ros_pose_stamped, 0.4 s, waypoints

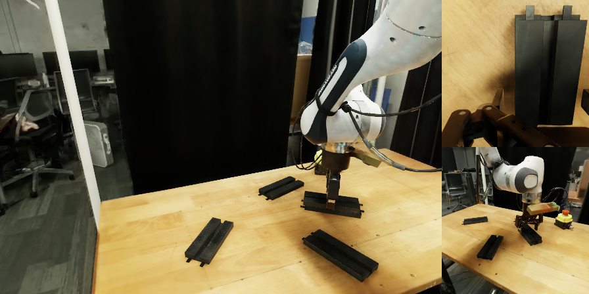R 524 -165 24, 0 0 -100, -61 80 0, 83. Camera 88 495 480, 79 -51 -35, -55 -83 -3
pose: {position: {x: 0.5236, y: -0.1649, z: 0.0241}, orientation: {x: -0.320, y: 0.948, z: 0.001, w: 0.001}}
gripper: {position: 0.0831}

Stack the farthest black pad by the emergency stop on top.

pose: {position: {x: 0.5280, y: -0.1623, z: 0.0726}, orientation: {x: -0.370, y: 0.929, z: 0.002, w: -0.002}}
gripper: {position: 0.0833}
